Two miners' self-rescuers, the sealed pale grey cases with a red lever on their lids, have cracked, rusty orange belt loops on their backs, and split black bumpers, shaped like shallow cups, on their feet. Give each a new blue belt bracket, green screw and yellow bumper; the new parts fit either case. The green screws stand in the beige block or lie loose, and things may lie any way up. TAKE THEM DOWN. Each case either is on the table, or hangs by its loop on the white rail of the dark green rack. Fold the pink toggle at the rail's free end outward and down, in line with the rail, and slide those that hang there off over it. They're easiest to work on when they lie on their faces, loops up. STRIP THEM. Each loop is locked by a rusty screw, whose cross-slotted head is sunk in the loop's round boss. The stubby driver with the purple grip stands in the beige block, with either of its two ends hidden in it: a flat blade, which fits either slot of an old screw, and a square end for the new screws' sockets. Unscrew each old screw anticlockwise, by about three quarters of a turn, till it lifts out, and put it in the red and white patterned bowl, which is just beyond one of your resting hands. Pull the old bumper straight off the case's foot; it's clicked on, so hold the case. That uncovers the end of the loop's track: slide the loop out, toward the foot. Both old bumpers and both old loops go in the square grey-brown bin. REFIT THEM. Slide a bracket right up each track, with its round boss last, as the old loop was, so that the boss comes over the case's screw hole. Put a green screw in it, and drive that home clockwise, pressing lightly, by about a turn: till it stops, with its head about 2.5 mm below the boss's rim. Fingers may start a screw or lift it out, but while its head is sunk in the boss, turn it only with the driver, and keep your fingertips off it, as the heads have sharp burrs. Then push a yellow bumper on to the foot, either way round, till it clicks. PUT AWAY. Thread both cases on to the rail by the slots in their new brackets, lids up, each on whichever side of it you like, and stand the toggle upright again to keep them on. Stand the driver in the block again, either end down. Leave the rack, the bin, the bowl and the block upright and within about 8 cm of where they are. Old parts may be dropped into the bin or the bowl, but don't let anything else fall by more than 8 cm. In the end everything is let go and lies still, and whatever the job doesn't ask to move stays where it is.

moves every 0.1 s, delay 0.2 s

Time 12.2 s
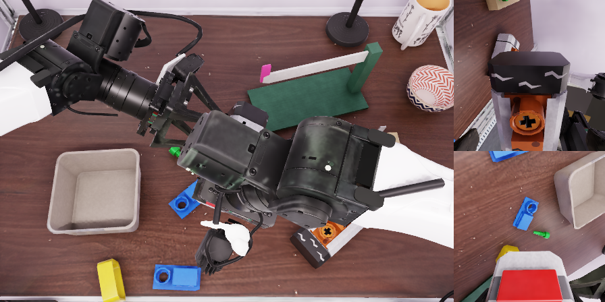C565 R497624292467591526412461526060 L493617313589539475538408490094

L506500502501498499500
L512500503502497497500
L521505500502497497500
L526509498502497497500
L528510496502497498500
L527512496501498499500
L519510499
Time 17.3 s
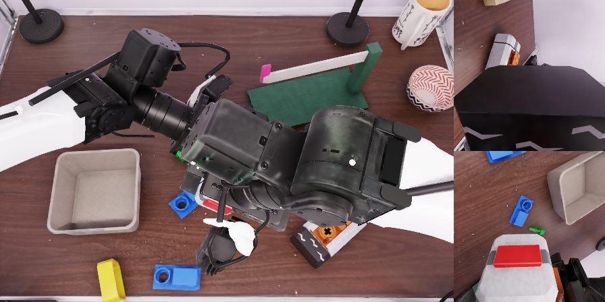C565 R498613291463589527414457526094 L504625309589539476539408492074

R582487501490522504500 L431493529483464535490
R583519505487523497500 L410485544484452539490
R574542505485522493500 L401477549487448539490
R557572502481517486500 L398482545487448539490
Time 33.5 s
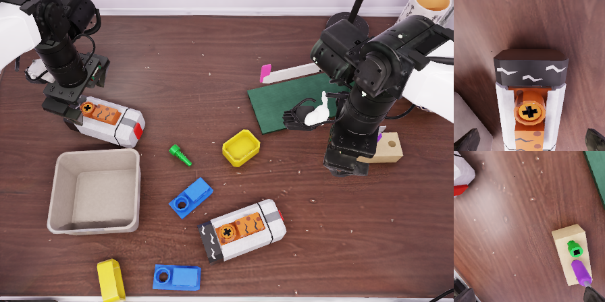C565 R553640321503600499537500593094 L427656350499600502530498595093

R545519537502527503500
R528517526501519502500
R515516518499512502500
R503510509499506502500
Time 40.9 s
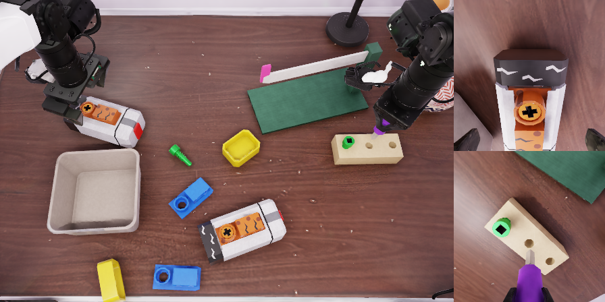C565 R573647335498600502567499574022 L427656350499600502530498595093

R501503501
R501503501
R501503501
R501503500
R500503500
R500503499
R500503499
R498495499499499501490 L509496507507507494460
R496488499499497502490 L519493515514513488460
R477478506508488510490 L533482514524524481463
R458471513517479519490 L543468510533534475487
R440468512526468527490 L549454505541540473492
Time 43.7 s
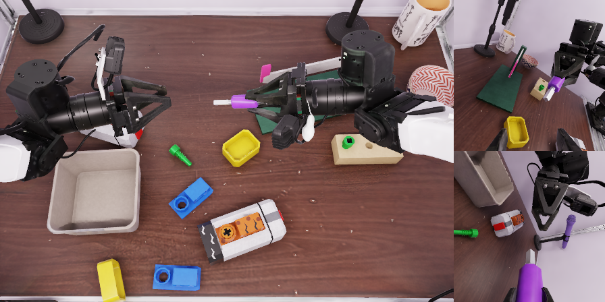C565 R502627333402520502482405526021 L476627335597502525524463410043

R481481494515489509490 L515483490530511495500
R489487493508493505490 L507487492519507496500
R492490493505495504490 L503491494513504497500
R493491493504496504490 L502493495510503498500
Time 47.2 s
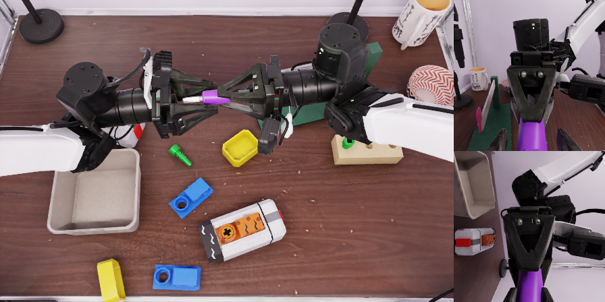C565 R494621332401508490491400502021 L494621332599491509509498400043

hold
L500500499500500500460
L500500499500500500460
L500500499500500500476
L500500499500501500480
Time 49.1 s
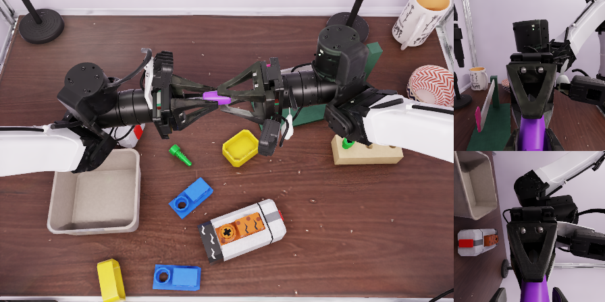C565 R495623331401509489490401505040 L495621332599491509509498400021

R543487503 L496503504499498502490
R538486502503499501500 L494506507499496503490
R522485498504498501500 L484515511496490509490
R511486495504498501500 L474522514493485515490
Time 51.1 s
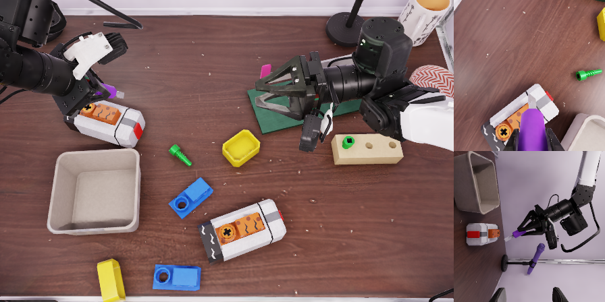C565 R509619332401508488492400502041 L438635345530590533554512417021

R501502503 L455509498477508525490
R502502503 L466512501480507519490
R502502504499501499500 L480514498485504510490
R502502504 L488511499490501505490
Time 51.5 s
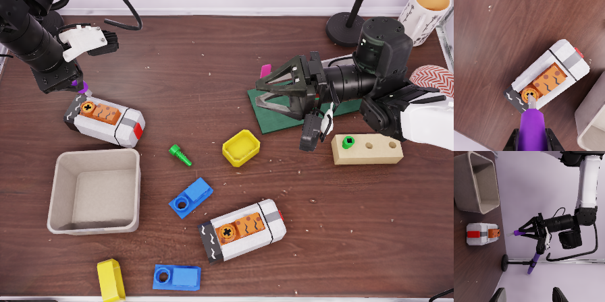C565 R510619332401508489492400502041 L426637350507599515547510412021

R501502503 L492506495494500502490
R500502502 L494500495496500500490
R500502501 L495498495497500500490
L495498495497500500490
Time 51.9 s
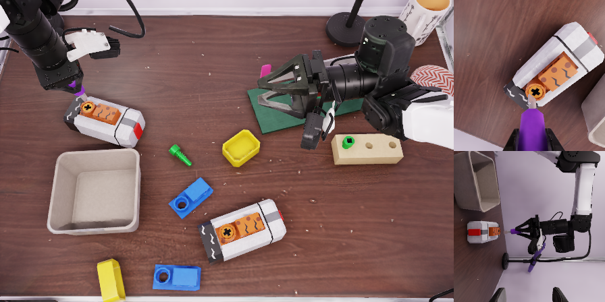C565 R511619333401508490491400503041 L424641351503600509545507411021

L495498495497499500490
L495498495497499500490
L496498496
L498498497
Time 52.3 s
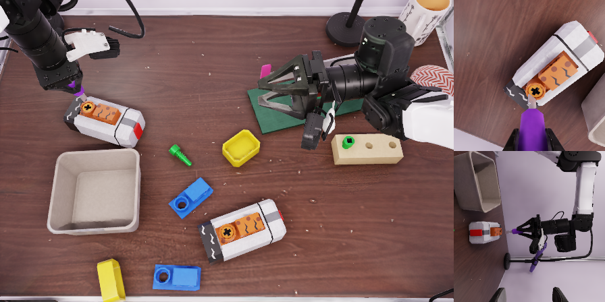C565 R511620333401509490491401504041 L423641351503600509545507411021

L500500498
L501502498
L501502499
hold
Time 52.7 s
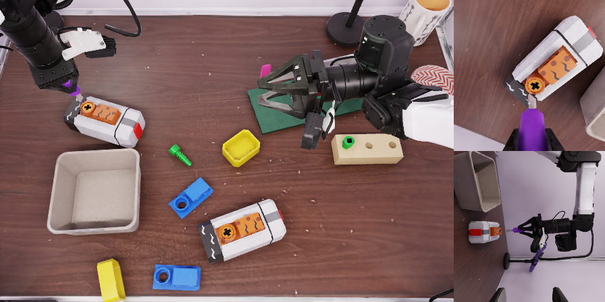C565 R511620333401509490491400503041 L422640350502600507546505411021

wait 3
L501501500500497499490
L501503501499493499490
L503506501498488499490
L504509501498483499490
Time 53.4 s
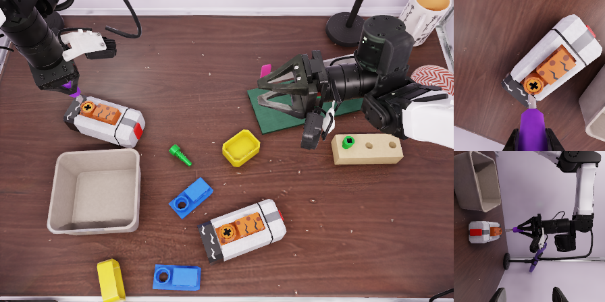C565 R511620333401509489491401504041 L423640350502600507546505411021

L504510500497482499490
L503509500498482499490
L502508501498486499490
L502506501499490499490
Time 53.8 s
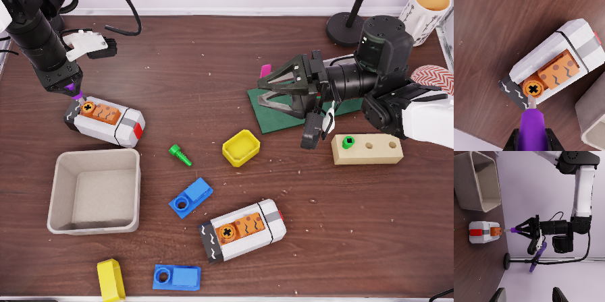C565 R511620333401509489491401504041 L423643350502600504557502418021

L502504501499493500490
L502502501500495500490
L501501501500496500490
L501500500501497500490
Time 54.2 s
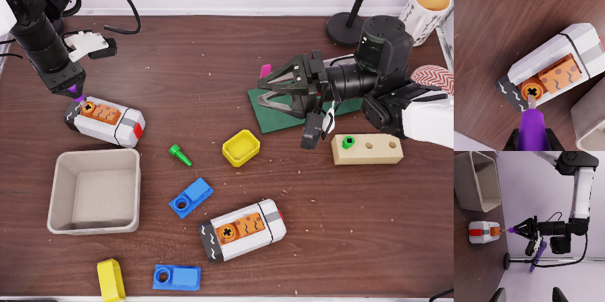C565 R511620333401509489491401504041 L423645350502600503562501421021

L501499500501497500490
hold
hold
hold
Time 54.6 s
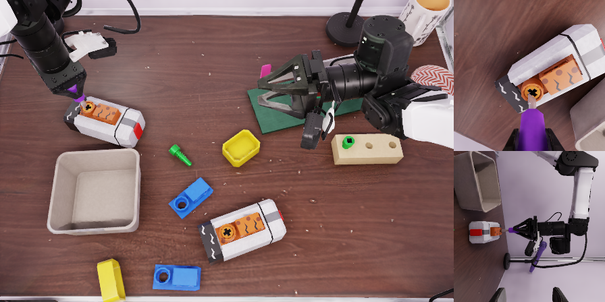C565 R511620333401509489491401504041 L423645350502600502563501423021

hold
L501500500
L501501500
L501502500
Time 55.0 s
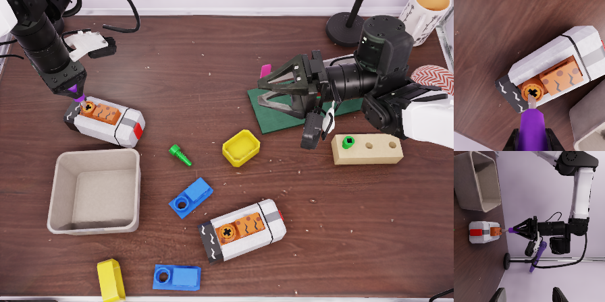C565 R511620333401509489491401504041 L423645350502600503564501423021

L502502500499501500490
L502503500
L502504500
L502505501
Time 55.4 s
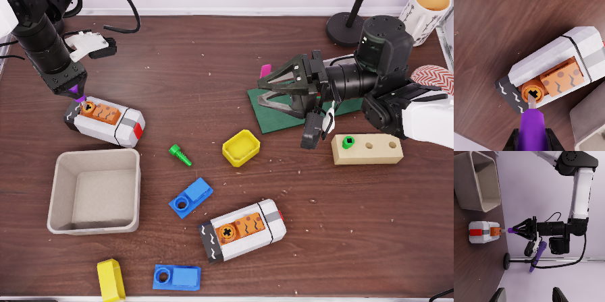C565 R510620333401509489491400503041 L423645350502600503564501423021

L502506501498501500490
L502509501
L502511501497501501490
L502511501497501501490
L502510501497501501490
L501509501
L501506501
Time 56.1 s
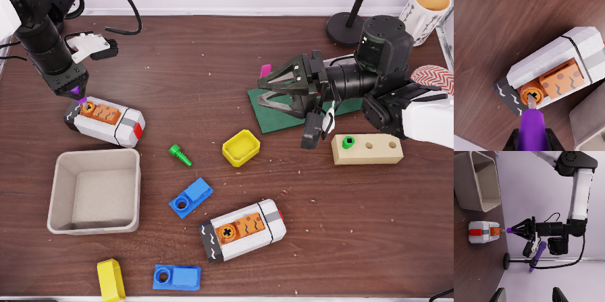C565 R510620333401509489491400503041 L423647350502600501564500423021

L501504501
L501503501
L500503501
L500502501
hold
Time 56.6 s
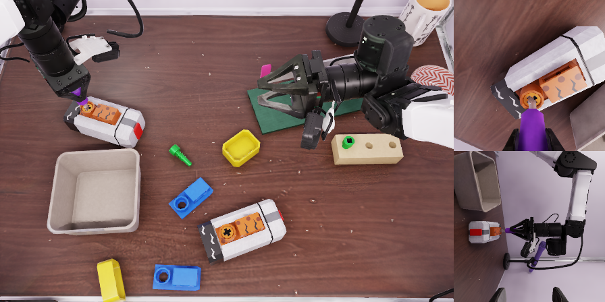C565 R510620333401509489491400503041 L423648351502600500564499423021

hold
hold
hold
hold
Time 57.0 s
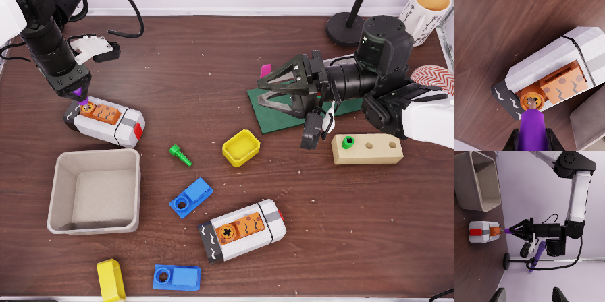C565 R510620333401509489491400503041 L423649351501600500564499423021

L500500500500488500490
L500500500500475500490
L500500500500455500490
L500500500500440499490
L500500500500430499490
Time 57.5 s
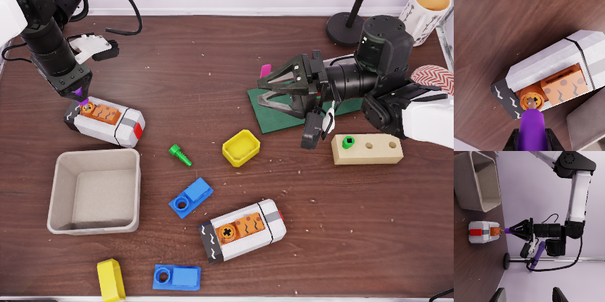C565 R510620333401509489491400503041 L424649351501600500575499434021

L500500500500426499490
L500499500500424499490
L500499500500424499490
L500499500500424499490
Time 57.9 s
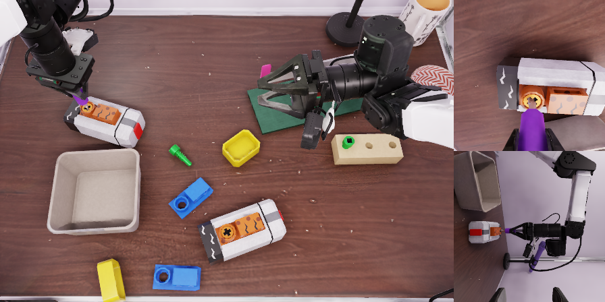C565 R510620333401509489491400503041 L424648350501600501600500492021

L501500500500424499490
L501500500500423499490
L501500500500423499490
L501500500501424499490
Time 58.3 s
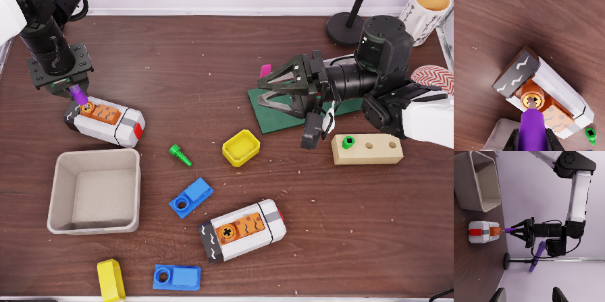C565 R510620333401509489491400503041 L424648350500600501582500558021

L501500500501424499490
L500499500501428499490
L501500500501431499490
L501500500501450499490
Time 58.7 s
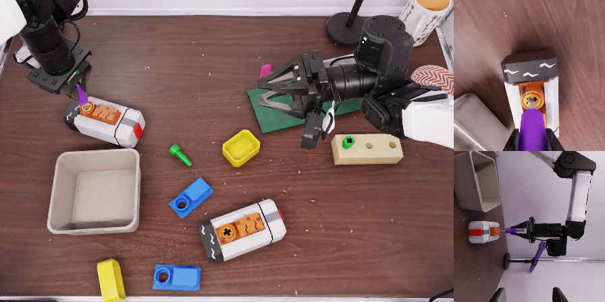C565 R510620333401509489491400503041 L425648350499600501526499596021

L501500500501468499490
L501500500501490499490
L501499500501504499490
L500494500503508499490
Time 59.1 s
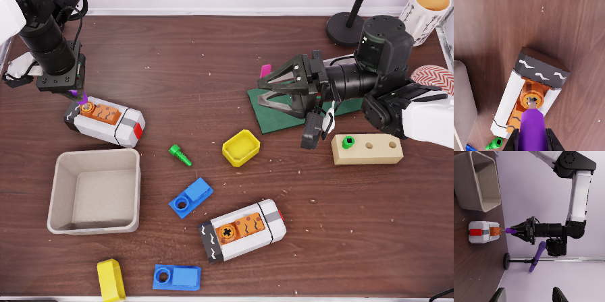C565 R510620333401509489491400503041 L425648350498600501489499599021

L500488499504508498490
L500485498505505498490
L500482498506503498490
L500482498506502498490
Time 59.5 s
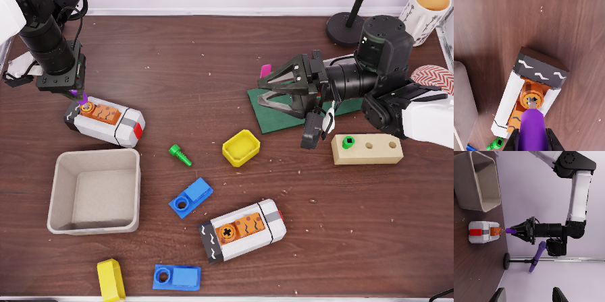C565 R510620333401509489491400503041 L425648350498600501494499600021

L500482498505502498490
L500484498505502498490
L500485498504502498490
L500486498504502498490
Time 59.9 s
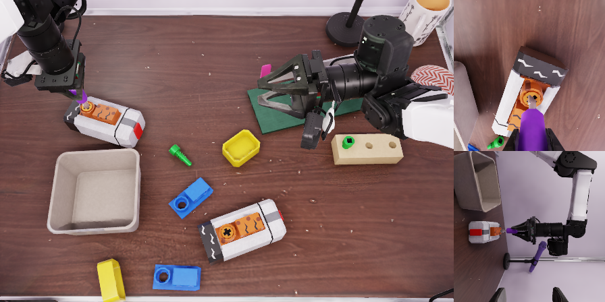C565 R510620333401509489491400503041 L425647350499600502494498600021

L500485498504502498490
L500487498504501499490
L500491499503501499490
L499498499
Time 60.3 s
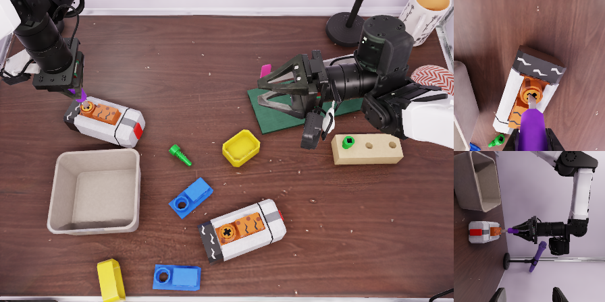C565 R510620333401509489491400503041 L425644350500600505495495600021

L500504499
L499506500
L499504500
L500503501
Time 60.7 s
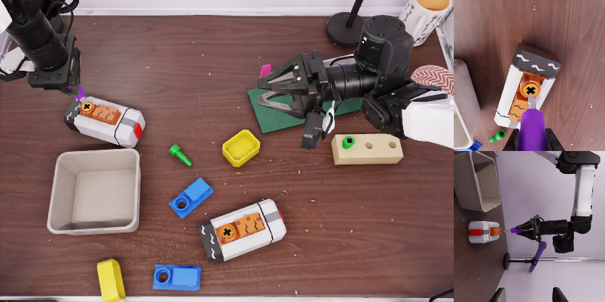C565 R510620333401509489491400503041 L425642350500600507496493600021

L500503500
L500503500
L499503500
L499503500
L500503500
L499503500499515501490
L499502500500531502490
L499502500500542503490
L499502500500547503490
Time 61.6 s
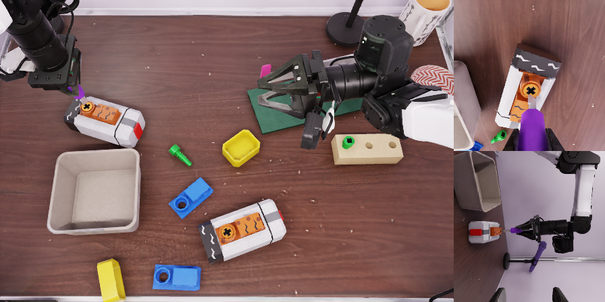C565 R510620333401509489491400503041 L425642350500600507505493600021

L499503500500548503490
L499502500500549503490
L499502500500561504490
L499502500500572505490
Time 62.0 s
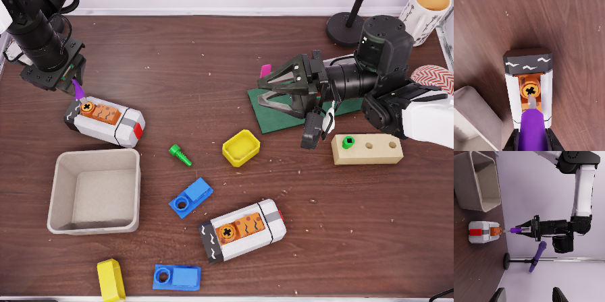C565 R510620333401509489491400503041 L425642350501600507547493588021

L499502500501582505490
L499502500501587506490
L499502500501589506490
L499502500501590506490
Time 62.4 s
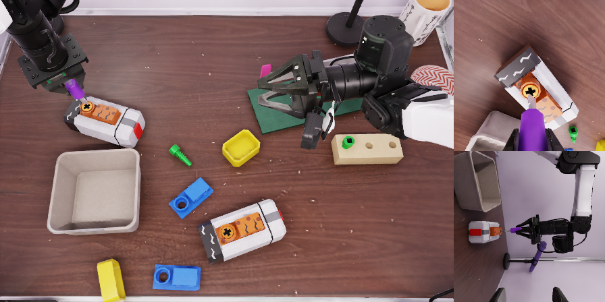C565 R510620333401509489491400503041 L424642349502600507592495538021

L499502500501591506490
L499502500501591506490
L498503500500590506490
L496503500500589505490
